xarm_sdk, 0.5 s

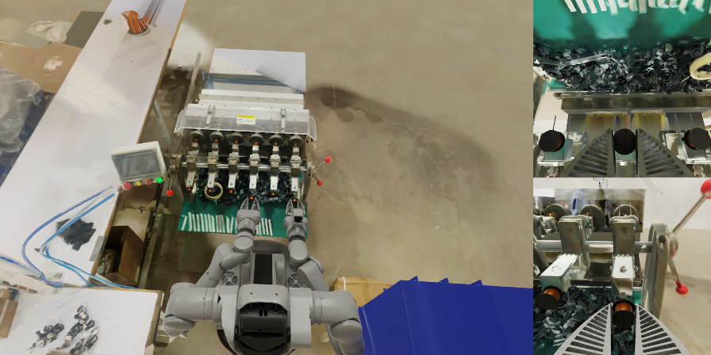R 529 -137 224, 94 -2 -35, -2 -100 1, 26. L 531 68 224, 90 -4 -44, 4 100 0, 26. Camera -165 3 1469, 55 0 -83, 3 -100 2
right.set_servo_cartesian([529.3, -136.8, 224.5, 178.7, -69.5, 0.2])
right.set_gripper_position(187)
left.set_servo_cartesian([530.8, 67.6, 223.7, -179.9, 64.0, 177.7])
left.set_gripper_position(184)

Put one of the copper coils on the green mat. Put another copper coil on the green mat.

right.set_servo_cartesian([528.9, -155.2, 141.2, 179.7, -70.0, -1.3])
right.set_gripper_position(78)
left.set_servo_cartesian([530.6, -3.0, 148.9, -180.9, 63.4, 167.0])
left.set_gripper_position(77)
